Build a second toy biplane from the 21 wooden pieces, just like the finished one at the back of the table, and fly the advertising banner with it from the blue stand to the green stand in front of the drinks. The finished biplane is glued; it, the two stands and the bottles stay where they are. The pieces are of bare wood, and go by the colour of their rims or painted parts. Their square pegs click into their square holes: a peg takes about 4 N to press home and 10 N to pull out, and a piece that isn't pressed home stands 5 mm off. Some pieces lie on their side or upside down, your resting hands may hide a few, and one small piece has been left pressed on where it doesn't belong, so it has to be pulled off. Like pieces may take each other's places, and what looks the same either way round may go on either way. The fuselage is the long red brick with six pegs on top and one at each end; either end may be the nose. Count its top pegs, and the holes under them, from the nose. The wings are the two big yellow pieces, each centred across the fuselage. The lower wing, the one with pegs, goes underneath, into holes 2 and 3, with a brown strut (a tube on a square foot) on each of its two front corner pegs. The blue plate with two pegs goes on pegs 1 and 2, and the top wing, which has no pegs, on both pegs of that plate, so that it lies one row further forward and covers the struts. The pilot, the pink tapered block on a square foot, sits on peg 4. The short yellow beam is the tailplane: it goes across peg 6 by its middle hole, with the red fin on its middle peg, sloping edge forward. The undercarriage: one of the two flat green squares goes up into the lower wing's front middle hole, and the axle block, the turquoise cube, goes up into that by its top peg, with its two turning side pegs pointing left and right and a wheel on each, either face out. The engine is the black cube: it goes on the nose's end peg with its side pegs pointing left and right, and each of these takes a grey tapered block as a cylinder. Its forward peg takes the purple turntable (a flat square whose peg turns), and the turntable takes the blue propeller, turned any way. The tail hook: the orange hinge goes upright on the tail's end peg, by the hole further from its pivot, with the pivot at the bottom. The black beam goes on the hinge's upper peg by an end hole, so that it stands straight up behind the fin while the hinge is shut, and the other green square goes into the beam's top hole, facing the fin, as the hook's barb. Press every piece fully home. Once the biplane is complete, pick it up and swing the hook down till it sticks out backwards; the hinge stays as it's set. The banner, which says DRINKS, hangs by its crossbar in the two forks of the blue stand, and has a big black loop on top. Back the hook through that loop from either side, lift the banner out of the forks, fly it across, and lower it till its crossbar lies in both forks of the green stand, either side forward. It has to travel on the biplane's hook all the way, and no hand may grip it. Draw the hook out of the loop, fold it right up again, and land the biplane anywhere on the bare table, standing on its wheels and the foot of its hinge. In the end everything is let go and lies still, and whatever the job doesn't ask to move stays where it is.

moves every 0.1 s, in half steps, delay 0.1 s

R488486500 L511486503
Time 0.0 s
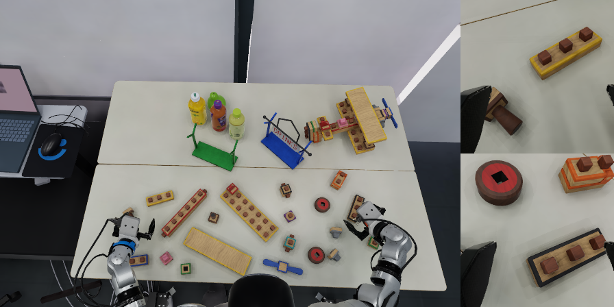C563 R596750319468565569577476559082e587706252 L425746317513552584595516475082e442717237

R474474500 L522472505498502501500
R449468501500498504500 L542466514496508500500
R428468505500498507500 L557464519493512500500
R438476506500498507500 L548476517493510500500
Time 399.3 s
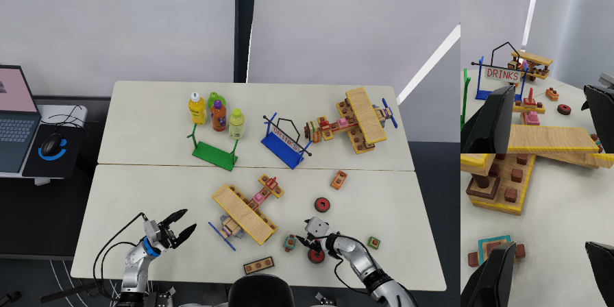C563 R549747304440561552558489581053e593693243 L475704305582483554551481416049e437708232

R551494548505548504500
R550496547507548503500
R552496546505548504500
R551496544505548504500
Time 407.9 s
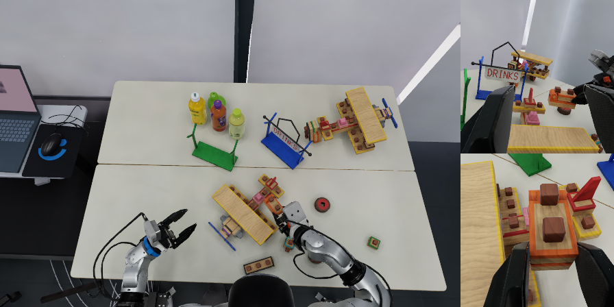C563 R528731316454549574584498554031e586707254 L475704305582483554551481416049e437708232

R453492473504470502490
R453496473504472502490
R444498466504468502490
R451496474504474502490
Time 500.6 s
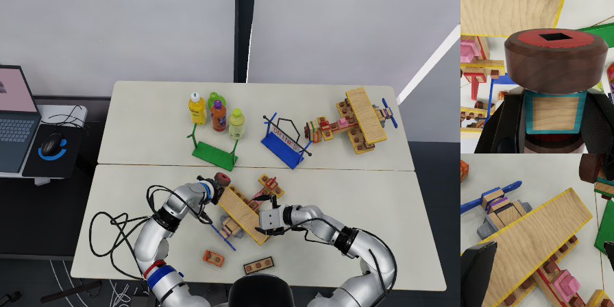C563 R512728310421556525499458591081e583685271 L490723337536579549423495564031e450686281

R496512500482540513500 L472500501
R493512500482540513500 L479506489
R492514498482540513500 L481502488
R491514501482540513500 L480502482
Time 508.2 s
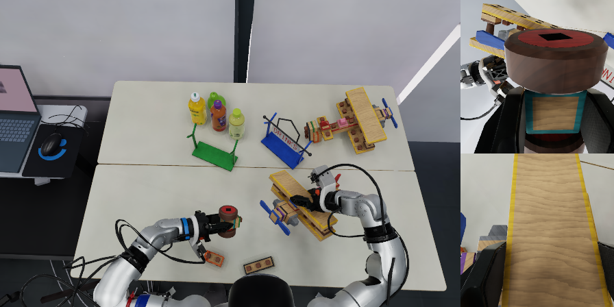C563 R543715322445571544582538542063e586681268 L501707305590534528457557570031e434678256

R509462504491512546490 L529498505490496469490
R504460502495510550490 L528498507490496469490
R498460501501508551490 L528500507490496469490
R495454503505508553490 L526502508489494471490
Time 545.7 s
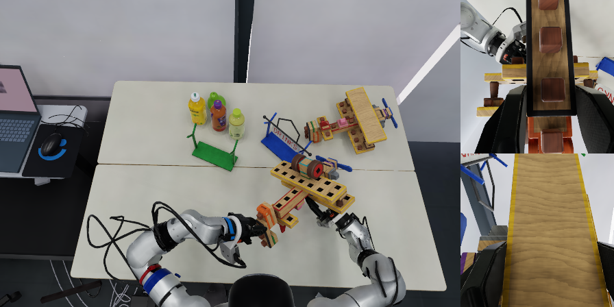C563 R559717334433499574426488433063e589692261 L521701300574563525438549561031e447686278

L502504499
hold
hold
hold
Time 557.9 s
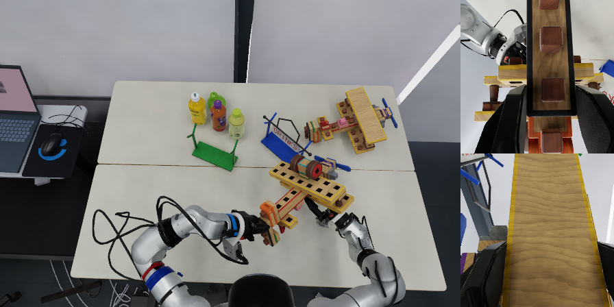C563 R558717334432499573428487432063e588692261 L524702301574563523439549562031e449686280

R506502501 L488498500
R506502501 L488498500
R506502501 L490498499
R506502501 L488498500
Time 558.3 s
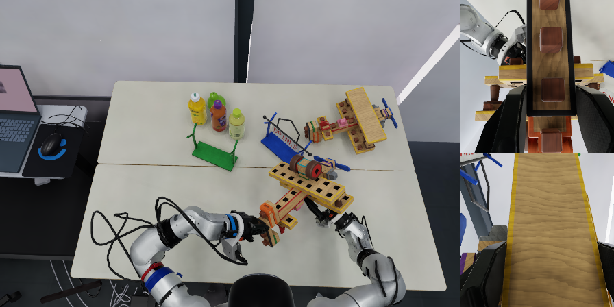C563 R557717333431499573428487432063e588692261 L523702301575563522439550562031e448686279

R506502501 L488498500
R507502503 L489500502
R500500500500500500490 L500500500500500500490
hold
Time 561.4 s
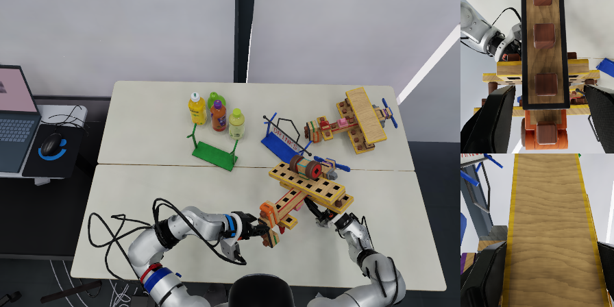C563 R558717333432499573428487432063e589692261 L522701301574563524438549561049e447685278

R493496497491496508490 L460454485492494486500
R482496490480492517490 L468458487488492484487
R474498485473488524490 L478464490486490481487
R462500481468486529490 L485468495486492481492
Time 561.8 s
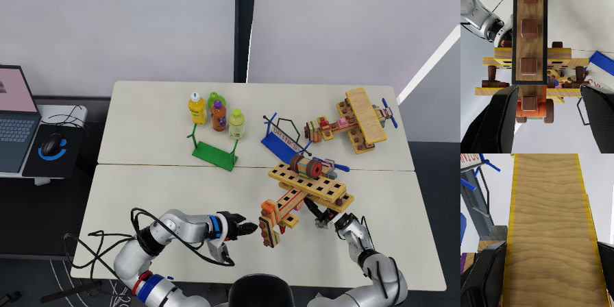C563 R556717333430501572430478432063e589690261 L513694300575560527437554555041e441681271

R456500478467484530490 L486470497484490482500
R451500474467484530490 L488472500485492483500
R446502470467482530490 L488474500485490483500
R441502466467482530490 L491474501485492483500
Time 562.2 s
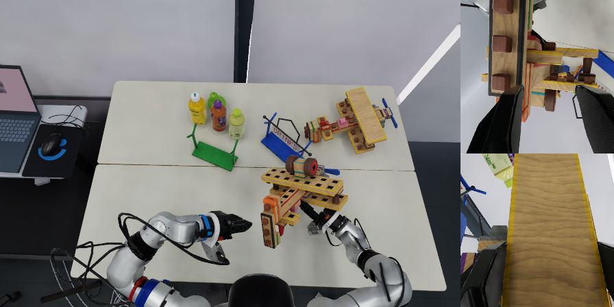C563 R550719329425502567440454434063e590688260 L510689300579555528439563547037e439680267

R440502464467482530490 L491474501485492483500
R436502462467482530490 L492474503484492482500
R434504461467482530490 L492476503484492482500
R431502460467482530490 L493476504485492483500
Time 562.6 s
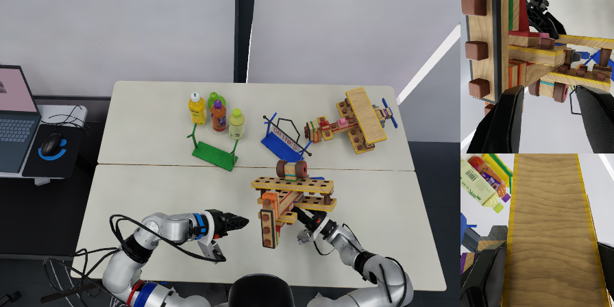C563 R540720323420502561454433442063e590687260 L508686301581551528442571539037e437679265

R430502459467482530490 L493476504485494483500
R426502456468480532490 L493478504485494483500
R428502455468480532490 L493480504482494483500
R427504454466480533490 L496480505482494483500
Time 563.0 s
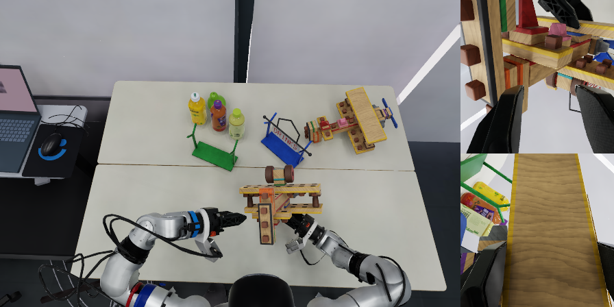C563 R530722318416500555469417453063e589688261 L507682302584546528446578531037e437678263

R429504454466480533490 L497480507482494483500
R431502453467480534490 L497480507482494483500
R433500452467480534490 L497482507481494484500
R436498453467480534490 L500482507481496484500
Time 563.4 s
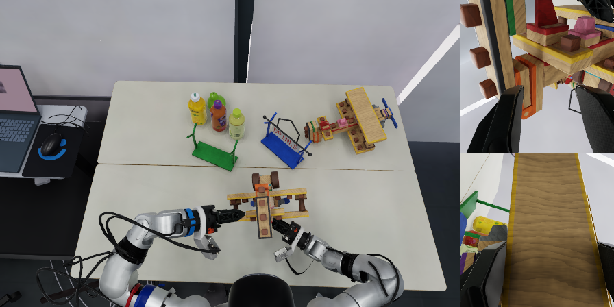C563 R519725312413496549486406469063e587692263 L507679302587541527453585522037e436678263

R437496455467478534490 L500484507481496484500
R440496457467478534490 L504484507480496482500
R446496458468480536490e484536505 L506484506480496482500
R464492468479484527490e490526499 L506490506484498486500
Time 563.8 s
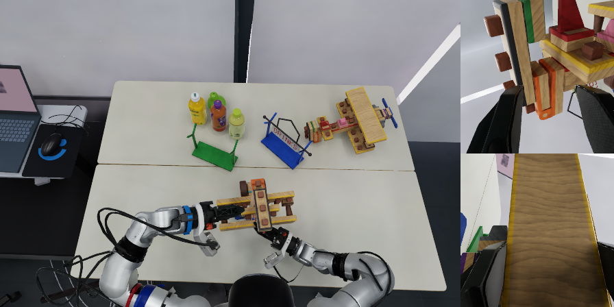C563 R510727306411492544503401488063e585696266 L507676303589536526460591512037e437678263

R469490472481484526490 L510490505483500484500
R470486474479484527490 L514488508480500479500
R472488473482484525490 L511488507482500483500
R481486477490488518490 L513492506487500487500
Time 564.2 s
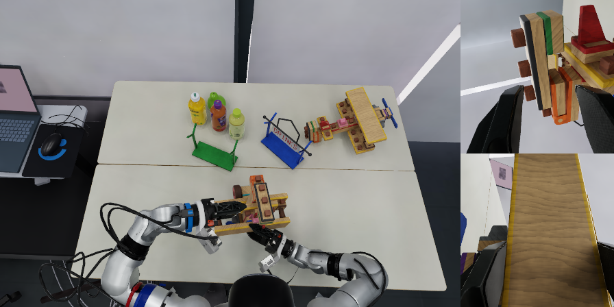C563 R506728304410488542513401500063e583700266 L508675304592532524466594505037e437679264

R488486481497492514490 L517496504489500490500
R487484480498492513490 L521496504491500489500
R487484480500492512490 L520496502492502491500
R487484480500492512490 L518496503492502491500
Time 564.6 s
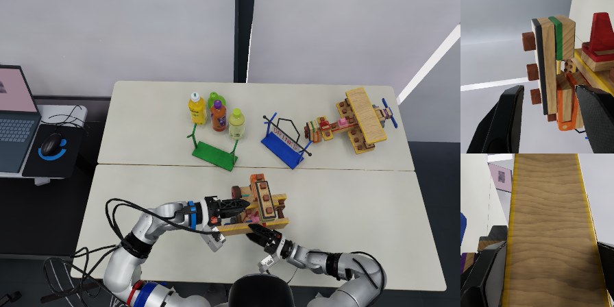C563 R505728303410486541517401504063e583701266 L511674305593528523472596498037e438680266

R489486483499492510490 L518498503493502493500
R493490488499494506490 L515498502494500494500
R496496493 L510498501
R498498497 L504498500
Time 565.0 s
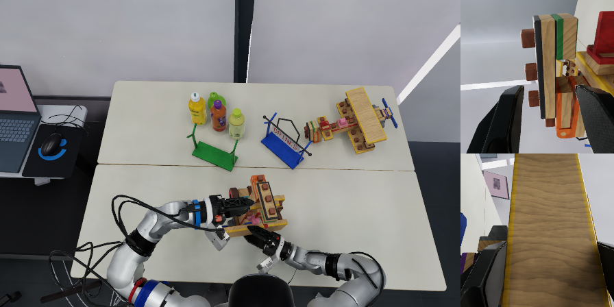C563 R503726301410483539521402506063e582701266 L513674305594526522474596495037e439681267

L503498501
L502498499e501510506
L503496501
hold
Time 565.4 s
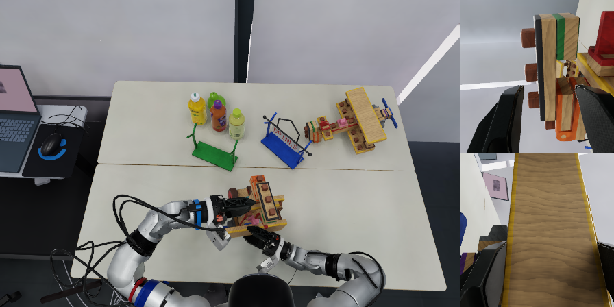C563 R503726301409483539521402505063e582701266 L514674305594525521475597494037e439681268

hold
hold
hold
hold
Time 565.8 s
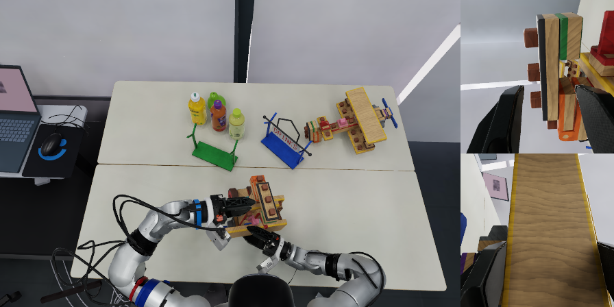C563 R503726301409483538521402505063e582701266 L514674305594525521475597494037e439682268

hold
hold
hold
L507500507492498495500
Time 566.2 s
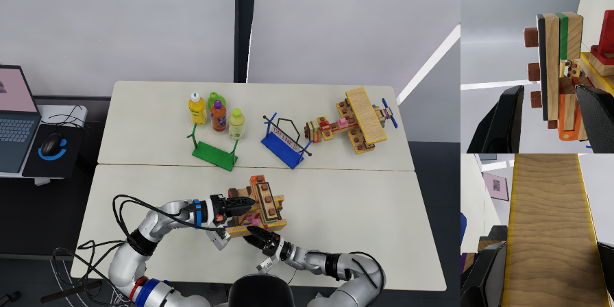C563 R503726301409483538521402505063e582701266 L514674305594525521475597495037e439682268

L515498512487496494500
L527502514487498494500
L535502511492500495500
L540506508
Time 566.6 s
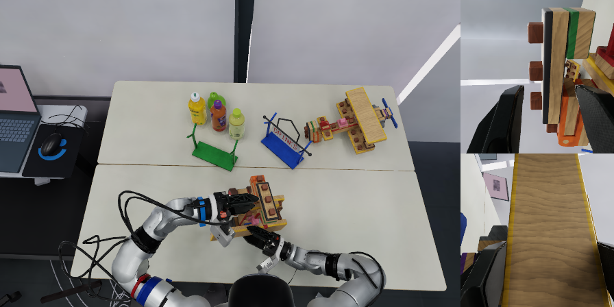C563 R503726301409483538521402505063e582701266 L517674307595524521478597489037e441683271

L541508510
L528502507496498500494
L515496505492496498494
L503488505482494497500
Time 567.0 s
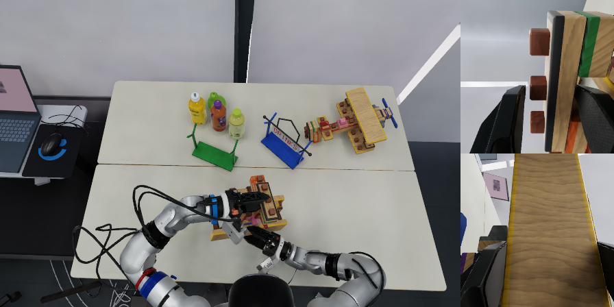C563 R503726301409483538521402505063e582701266 L523675308595524521478597487034e444684275

L505484504475496494500
L504478507467496492500
L503474512461494491500
L502472515458492489500
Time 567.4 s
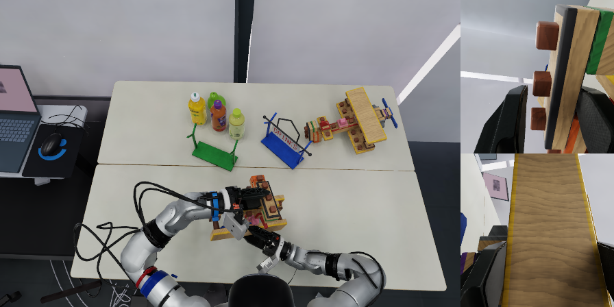C563 R503726301409483538521402505063e582701266 L523673310594526521481594471032e445682276

L502472518455490488500
L501474521453490489500
L499476522453490489500
L500478523453492489500
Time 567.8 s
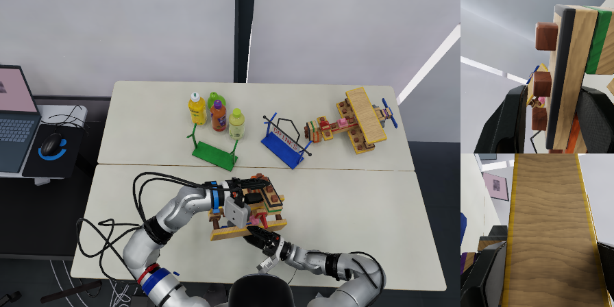C563 R503726301409483538521402505063e582701266 L523670313594526520487585450032e446680277

L499480524454492491500
L498482527454490491500
L496484528454490491500
L496486528454490491500
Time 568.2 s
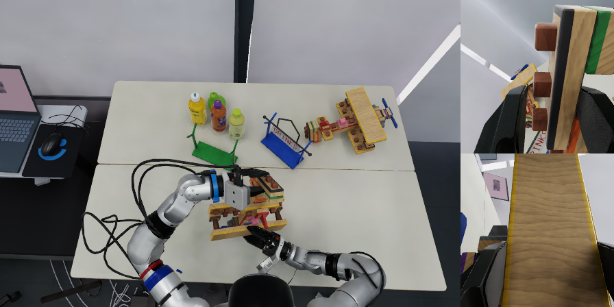C563 R503726301409483538521402505063e582701266 L523667317595526518496566425032e449678280

L496488528454490491500
L496490528454490491500
L495492529456490490500
L495494529456490490500
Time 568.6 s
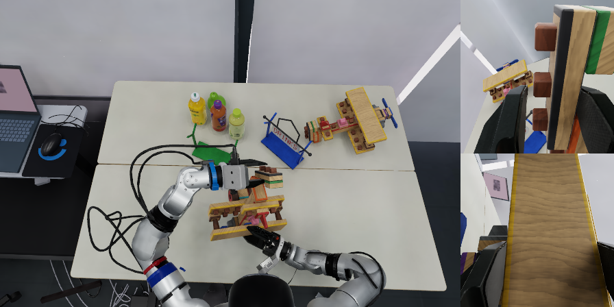C563 R503726301409483538521402505063e582701266 L523666320595526517503547412032e452676281

L495496529456490490500
L493498528457490491500
L494500525461492494500
L495498515474494495500
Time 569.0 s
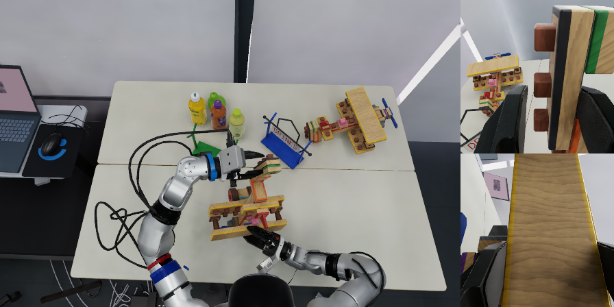C563 R503726301409483538521402505063e582701266 L522666325596525516511521403032e456674283

L496500512478496495500
L497498511481496495500
L499498510483496496500
L500498507485496498500
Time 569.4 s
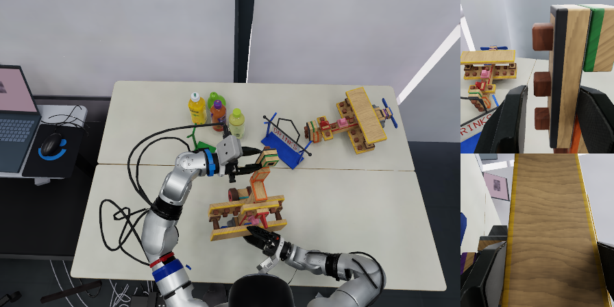C563 R503726301409483538521402505063e582701266 L521666328596524516516503401032e458673284

L500498507485498498500
L501498506485498498500
L500498507489498497500
L501496502
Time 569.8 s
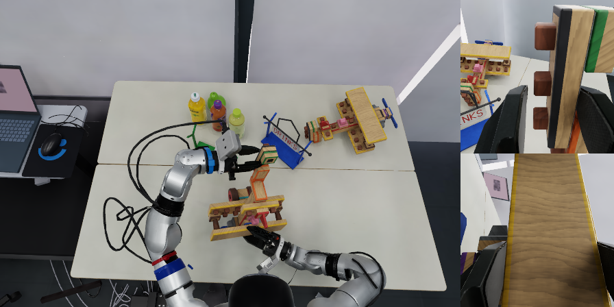C563 R503726301409483538521402505063e582701266 L521667329596524514517492402032e460672285

L502494499
L503492498
L503492498
L503492498
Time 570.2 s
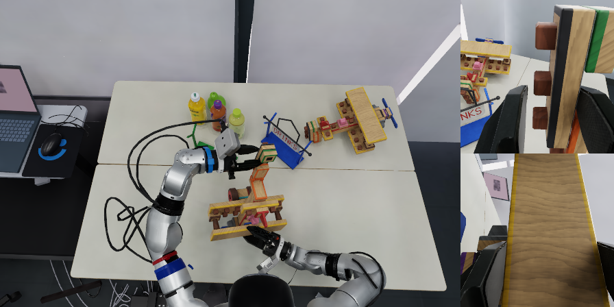C563 R503726301409483538521402505063e582701266 L520667330596524515518490402032e460672285

L503494498
L502496499
hold
hold
